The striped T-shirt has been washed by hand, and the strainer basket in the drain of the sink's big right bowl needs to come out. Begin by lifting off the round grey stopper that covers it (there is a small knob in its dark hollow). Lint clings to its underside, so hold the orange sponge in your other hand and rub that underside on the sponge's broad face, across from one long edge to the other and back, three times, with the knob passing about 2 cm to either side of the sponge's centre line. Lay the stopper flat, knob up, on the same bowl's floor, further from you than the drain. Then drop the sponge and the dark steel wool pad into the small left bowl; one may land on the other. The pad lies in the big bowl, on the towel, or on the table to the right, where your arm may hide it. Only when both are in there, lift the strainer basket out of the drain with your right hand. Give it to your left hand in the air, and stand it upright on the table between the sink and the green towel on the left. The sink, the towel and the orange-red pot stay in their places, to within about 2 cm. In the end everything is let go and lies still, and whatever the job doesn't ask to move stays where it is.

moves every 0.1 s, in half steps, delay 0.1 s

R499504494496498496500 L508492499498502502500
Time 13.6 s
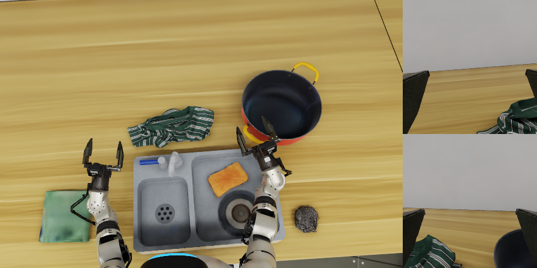C566 R533713356462466586590506542080e537709278 L427718343510469595600502490080e440717262

R498508486493496493500 L518486498494504503500
R493508471486490483500 L542464495489510507500
R490508461481486476500 L562446495483516510500
R485518441470480465500 L589428490478524517500
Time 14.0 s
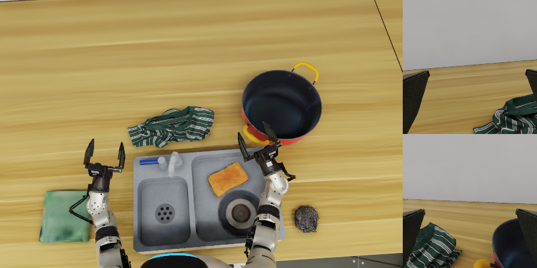C566 R534717352458476588590504544080e538715270 L431716342513475596599503487080e440719257

R486524429463476460500 L603420488472528519500
R485530419459474454500 L621432482464532522500
R485534417457472455500 L628448478460532523500
R486538413457474455500 L636474473456534523500
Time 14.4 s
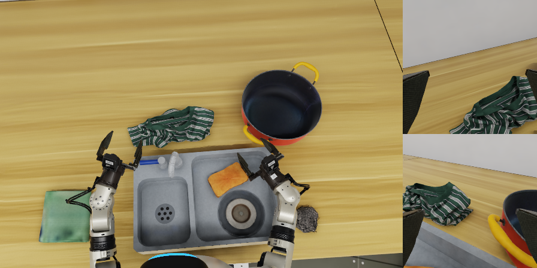C566 R533723339444509583582493556080e546718255 L449703340531494595595511469080e437719253

R490542411455476457500 L639490468454536523500
R492542412457476457500 L637514466451536526500
R497540416457478459500 L635526467449536526500
R498542414457478457500 L629546467449534526500
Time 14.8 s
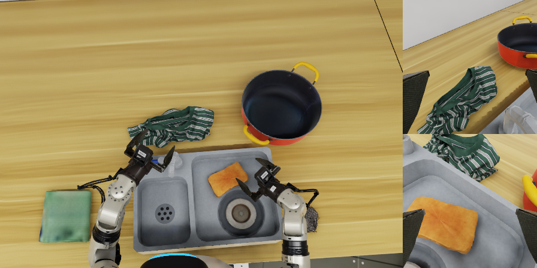C566 R530730324440545566569489571080e555713248 L474698336551521583583514446080e437713265

R500546409455480455500 L623558468451532526500
R502546409455480455500 L612578473453528525500
R504546409455480455500 L606586476457526525500
R507542419459482460500 L589582482464522520500
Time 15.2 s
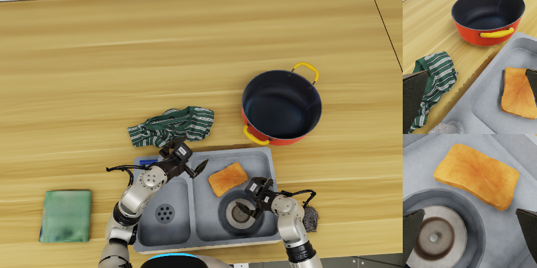C566 R529738308448575541555493583080e562707247 L497707330561549562568508427080e447707278

R506534431466486466500 L573570486470518517500
R507524453477492476500 L549548492481512510500
R506516467484496482500 L534530496487508508500
R508510485491500491500 L514514502494504503500e501488508
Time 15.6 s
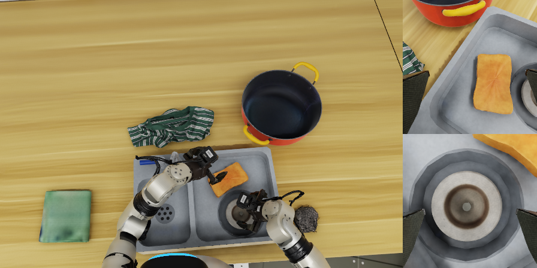C566 R529744297460589521545500589080e565702250 L510718327562565545558501418080e455704281

R509504495497502494500 L507502505e497490506
R512500501 L504496502
R512498503 L502492502
R510498503 L502490504
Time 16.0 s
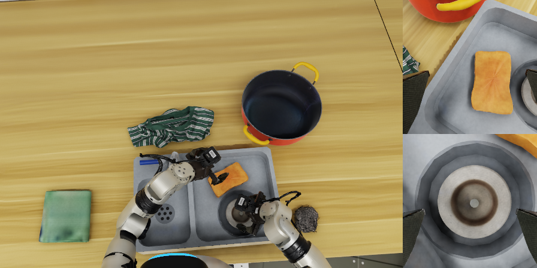C566 R528745295462591517544501590080e565702251 L511720327561567542557500418080e455702282

R510498503 L502490504
R509498505 L500494504
R506498503 L500496502
hold
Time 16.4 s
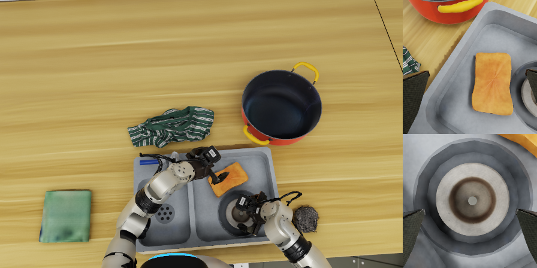C566 R529744296463591518545501589080e565702250 L511720327562566543557500418080e455702282

hold
hold
hold
R498508500500500500460
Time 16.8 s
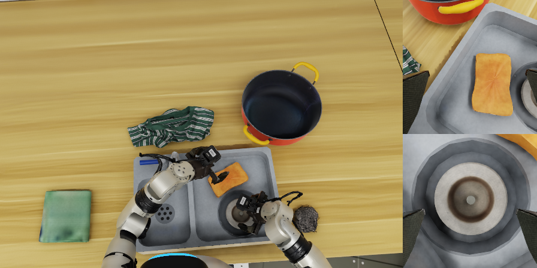C566 R530744296463591519546500589080e565702250 L511719327562566543557500418080e455702282

R496514502500500500460
R491526505498500500460
R485536506498498500478
R485542506500498500490
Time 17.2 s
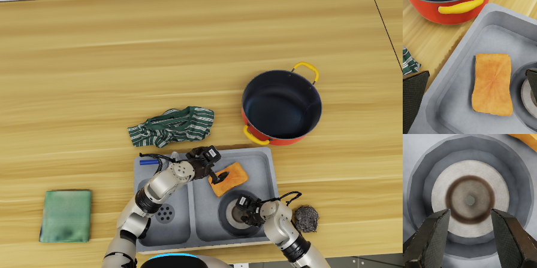C566 R530746296464591518546501589035e565702250 L511719327562566543557500418080e455702282

R487542506
R490530503
R494522501
R494510501
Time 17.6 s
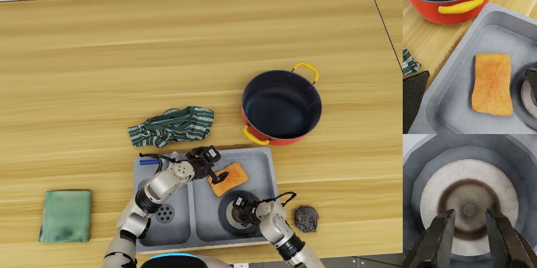C566 R528753297464592518546501589026e563705251 L511719327562566543557500418080e455702282

R492506499
R492502497
R492500499
R494500499
R494500499
R494500499
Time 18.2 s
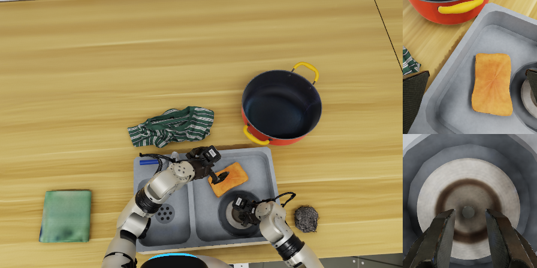C566 R528754297464592518546500589026e562706251 L511719327562566543557500418080e455702282

R496500498
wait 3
R498502500
R496504500
R496510500
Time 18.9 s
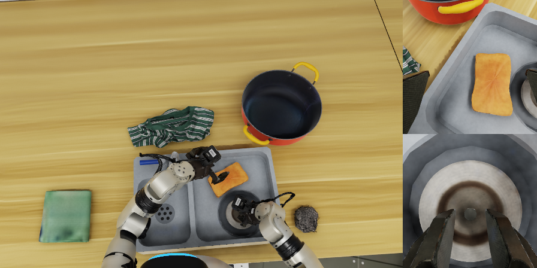C566 R528754297464591518545500589026e562706251 L511719327562566543557500418080e455702282

R498514500
R500512502
R502510502
R502506500
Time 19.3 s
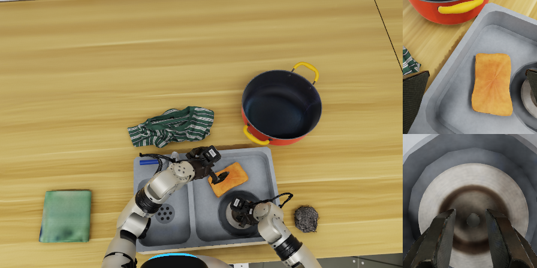C566 R526756297463591518545501589026e562707251 L511719327562566543557500418080e455702282

R502504500
R502502500500500500474
R504502500500500500474
R504502498498500500487
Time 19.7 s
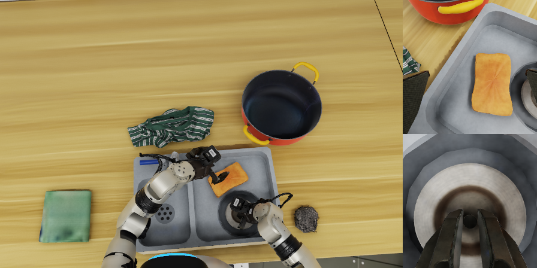C566 R526756297463591519545500589013e562707251 L511719327562566543557500418080e455702282

R504502498498502500490
R504502498498502500490
R504502498498502500490
R502492498
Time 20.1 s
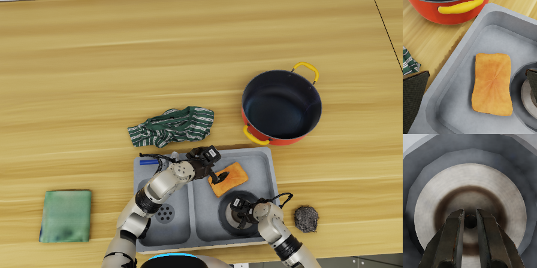C566 R526756298463591519545500589010e562707250 L511719327562566543557500418080e455702282

R502480498
R504448502505500508490
R505418508512500517490
R513390513525500539490 L502508500e490496503
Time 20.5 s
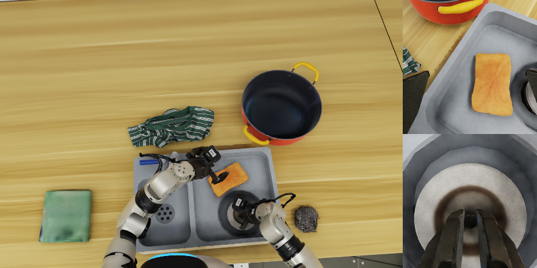C566 R528752296462591518546502589010e563705249 L511719327562566543557500418080e455702282

R518374516535500556490 L506514497e490498501
R525362523548500573490 L517536492498506500500
R530356531556504582490 L521554492498506500500
R529372525555504578490 L525574489498508500500
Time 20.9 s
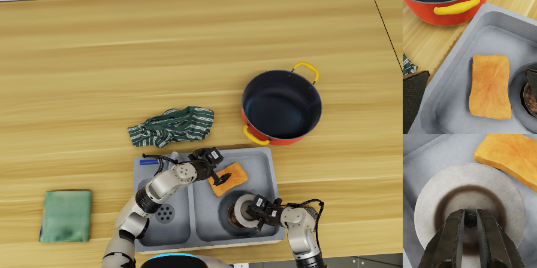C566 R531734297434568532548505588010e564703238 L514722326563565542555500417080e454702282

R530388519550504571490 L527584489500508502500
R521420510536502552490 L529588491502508502500
R515442506526500537490 L527588493502508502500
R506466501516500518490e508490495 L518582498
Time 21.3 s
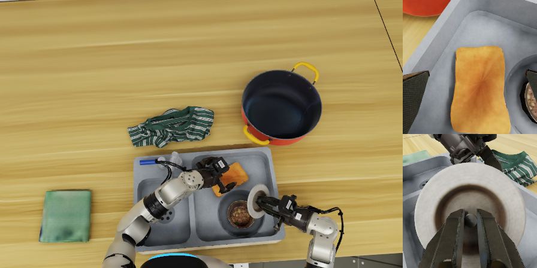C566 R535718300416528547549503587010e560708234 L519736324566565538551498414080e455706279

R502480502509500507490e513482492 L512572501
R498490500 L504558504
R496490502504498504490 L500548504
R498492502 L498534502
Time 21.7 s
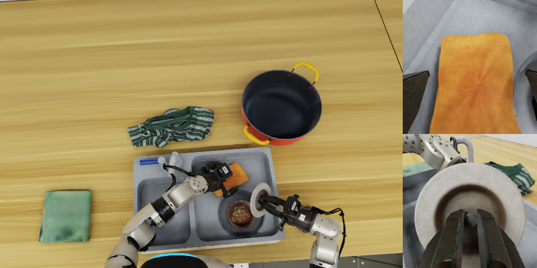C566 R536715300415522548549502587010e561707233 L522746324566565537550499413080e458709276

R498492502 L500524500
R498494502e508488497 L500516498
R498496500e508490497 L498512496
L498508496
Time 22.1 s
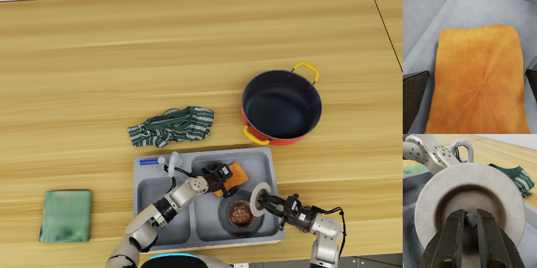C566 R536714300414521547549501587010e561706233 L522749324566565538550499413080e459709276

L500506496
L498506496
L498506496
L500506496
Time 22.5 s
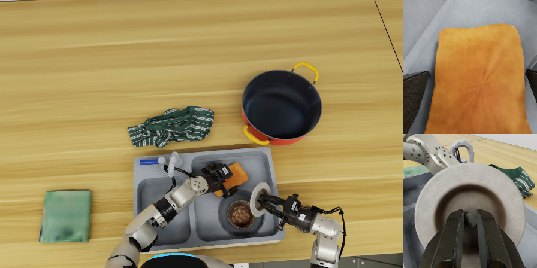C566 R536714300414520547548501588010e562706233 L522749324566565537550499413080e459709276

L500504498
hold
hold
hold
L500500500500500500460
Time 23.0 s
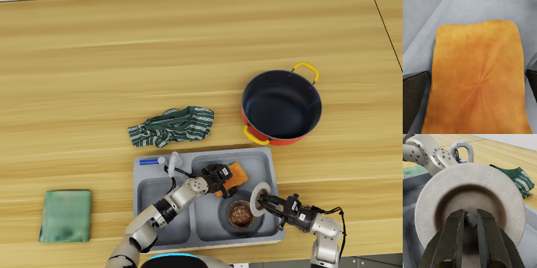C566 R536714300414520547549501587010e562706233 L522750324566566537550500413080e459709276

L500500500500500500460
L500500500500500500460
L500500500500500500460
L500500500500500500460
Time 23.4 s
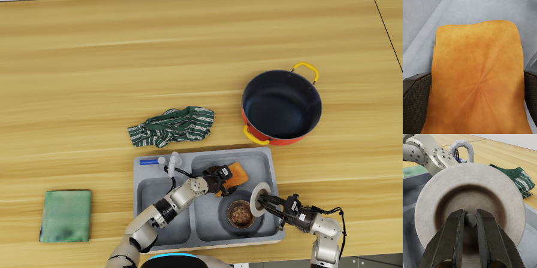C566 R536714300414520547548501587010e562706233 L522750324566566537550500413065e459709276

L500500500500500500460
L498490500
L500478500
L497446492500500496490
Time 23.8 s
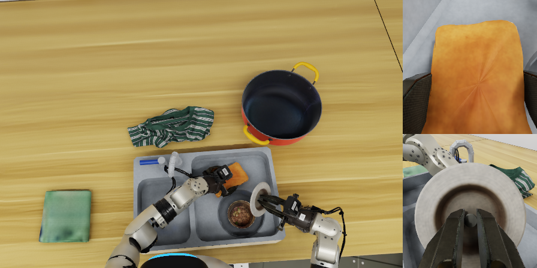C566 R536714300414520547548501587010e562706233 L522750323565566537549500413065e459709276

L493420491501500492490
L485396476502502482490
L477390460501504474490
Re508486497 L456386445501504456490
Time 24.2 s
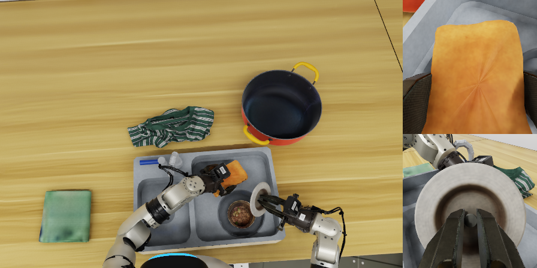C566 R536714300414520547548501587010e562705233 L519738321568563538549498413064e453710275

Re509486495 L440384432501506441490
R492498501500498504490 L421384428506508427490
R484496504499498510490 L415378427509510420490
R455490507495490525490 L412382437513510416490
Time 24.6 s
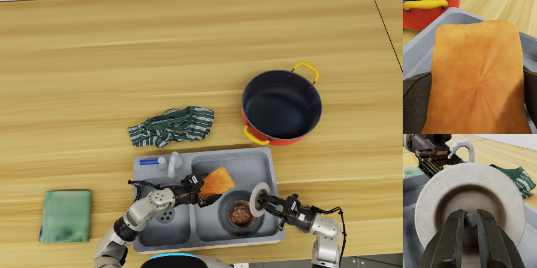C566 R535714300414520547548501588011e562705233 L506723309585538536545480413064e438715263

R429484510491484541490 L413384445513510416490
R393474514487476562490 L414404467513506422490
R371472515482470574490 L415422481512506426490
R363472513480468577490 L413442496508504429490
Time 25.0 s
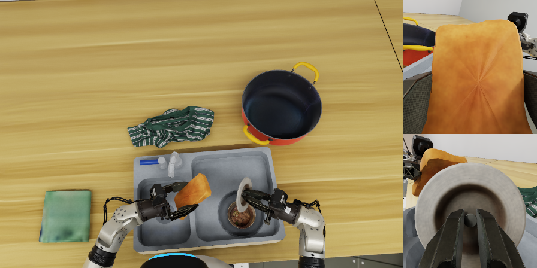C566 R525711302408502540540513591011e560709237 L493708301595498532530467410064e430717245

R367476513480468573490 L409452500506504427490
R376480510483470562490 L424462503503502435490
R380482509486472554490 L440470501502502443490
R404486505490482535490 L474482499502502462490
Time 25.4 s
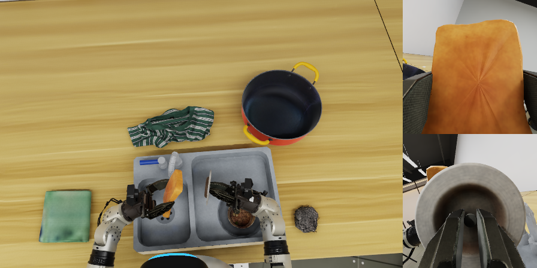C566 R499705306413458524509536593011e545720248 L479699300585455529510461408064e433719241

R422490501494488521490 L500492498501502474490
R441494499497494506490 L518500498501500488490
R449494498 L528502497
R461494494 L526506497
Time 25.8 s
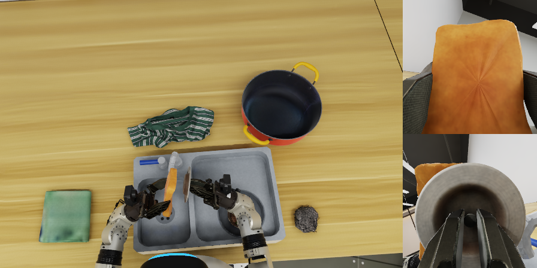C566 R487703308418448522499541591011e536722252 L478698300577442528504461408064e437721241

R469492493 L522504496
R475490493504496500490 L515502494
R477490495504496500490 L511502495
R481492492504496502490 L509502495
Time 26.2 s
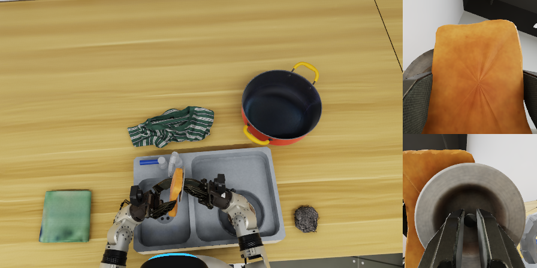C566 R484703308417449523500541591011e534723252 L481698301577443529505461408064e439722241

R483492492504496502490 L507502493
R485494492504494502490 L507502493
R485494492502494500490 L507502493
R485494492502494500490 L507502493
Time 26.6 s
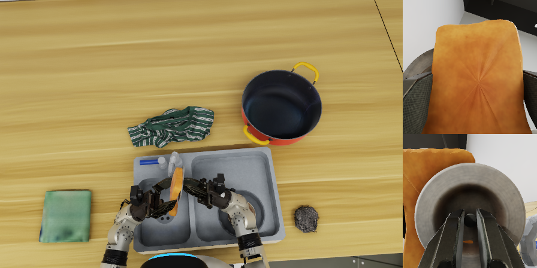C566 R483703308418448523500541591011e534723252 L482698301576442529506462408064e440722241

R485492492502494500490 L507502493
R487494491502494502490 L505502493
R489494491 L505502493
R489494491 L505502493
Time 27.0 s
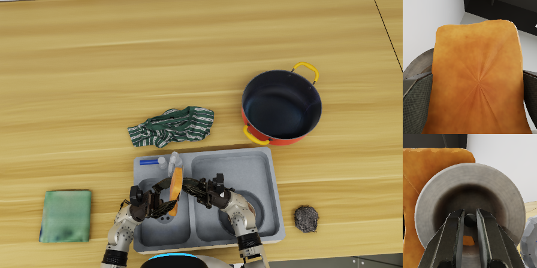C566 R483703308418448523500540592010e534723252 L481698301576442529507462408064e440722241

R489494493 L508502495
R491496493 L508502495
R491496493 L506502495
R489496493 L506502495
R489496493 L506502495
R491496493 L508502495
R491496493 L508502495
R489494493 L506502495
R491496493 L506504495
R496492482 L501506506
R501488470 L496510519
R501480456 L494518535
R497472442502492502490 L494524551
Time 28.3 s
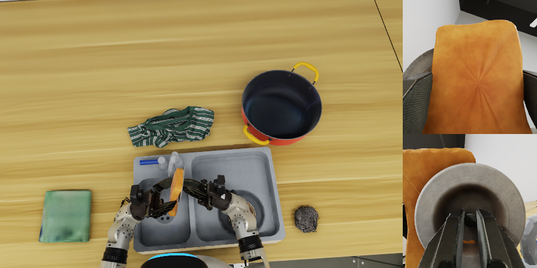C566 R484703307418449525502541591010e535723250 L482698301577442525503463407064e440722243

R492474451504492504490 L495522543
R494480466504494502490 L497518528
R496488482 L498512514
R496492486 L497506510
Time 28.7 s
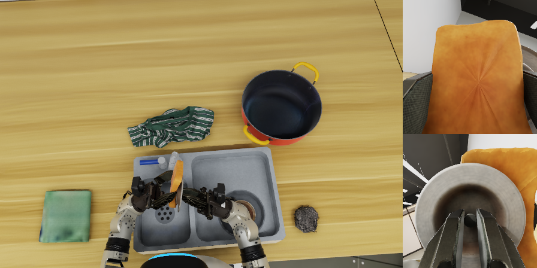C566 R483700301417449523500540592011e536723245 L481701307577441526502462408064e441722249

R496502504 L497498494
R498508518 L498492480
R496516539 L500482460
R498524557 L502472443
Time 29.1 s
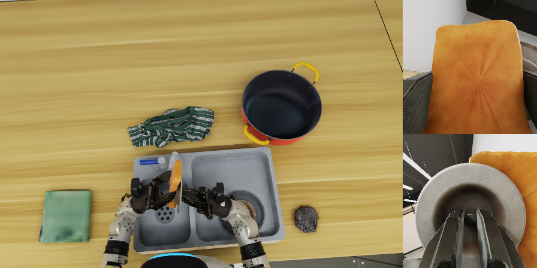C566 R483700300417447517495538593011e536723248 L480701307576444532508459409064e440722246

R500524554494506499490 L508472445506510497490
R500522540494506497490 L509476459506512497490
R500514520494504499490 L507484475504510498490
R499510510 L502490484502506498490
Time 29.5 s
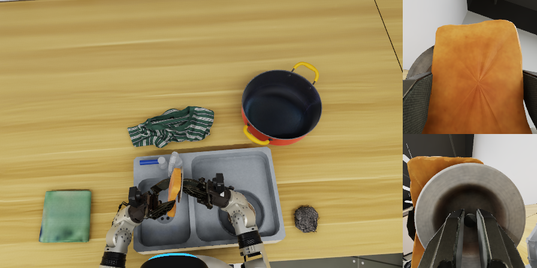C566 R483702307418446518495538592011e534722253 L481699300577444531508460409064e439722240

R499500494 L502498502502506498490
R498494480 L502506518
R498484460 L500514538
R496478442 L498524555
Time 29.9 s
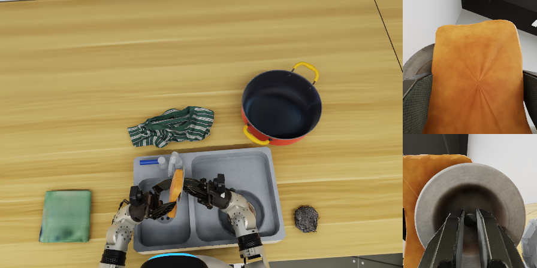C566 R484702307418448524500540591011e534723251 L481698301578443526503462408064e439722242

R492478447504492500490 L497522547
R494480464504494502490 L495520531
R496488482 L496512515
R497492488 L497508508
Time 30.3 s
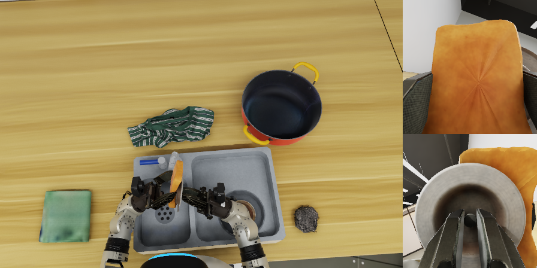C566 R483700301417448522500540592011e535723246 L481701307577442526502461408064e441722248

R498502504 L499498492
R498508518 L500490478
R498516538 L500482460
R498522557 L502472445
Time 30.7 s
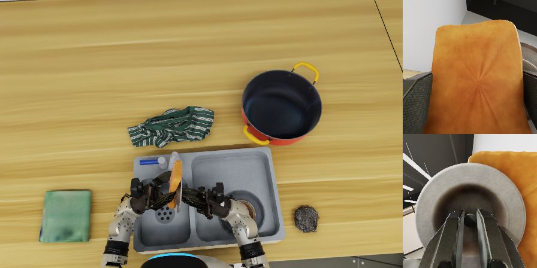C566 R483700300417447518496538592011e535723247 L481701307577443530506459409064e440722247

R502524554496506498490 L508472447506508497490
R500522538494506497490 L509478459506510497490
R500514518494504497490 L505486477504508498490
R499508508 L502490486504506498490
